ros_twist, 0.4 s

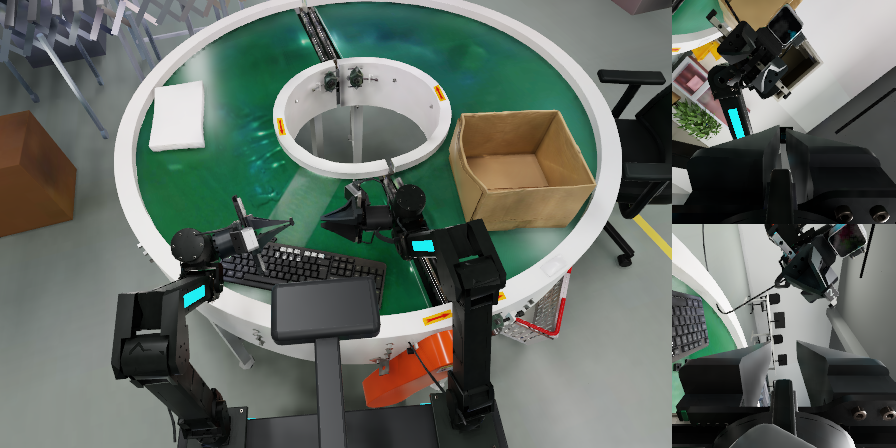R 377 3 218, -3 100 4, 6 -4 100, 23. L 341 87 274, 24 -97 10, 71 24 66, 3. Camera -143 -8 961, 57 -1 -82, -6 -100 -3

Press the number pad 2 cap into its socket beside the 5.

right_twist: {linear: {x: 0.002, y: -0.001, z: 0.003}, angular: {x: 0.00, y: -0.02, z: 0.01}}
right_gripper: {position: 0.024}
left_twist: {linear: {x: 0.028, y: -0.029, z: -0.038}, angular: {x: 0.41, y: -1.63, z: 0.00}}
left_gripper: {position: 0.000}
